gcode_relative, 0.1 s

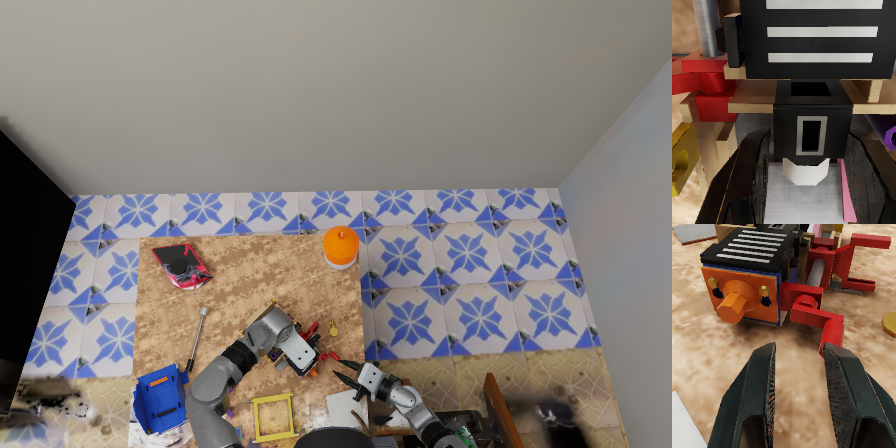R 245 -18 31, 48 84 -25, 87 -49 0, 21. L 305 110 40, 1 0 -100, -71 70 -1, 32. Camera 73 13 1146, 44 -3 -90, -3 -100 2

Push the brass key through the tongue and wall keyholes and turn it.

T1 G91 G1 X0.0 Y0.0 Z0.0 A0.0 B0.0 C0.0 S21.1
T2 G91 G1 X-0.4 Y0.4 Z0.2 A0.1 B0.1 C-0.1 S0.0
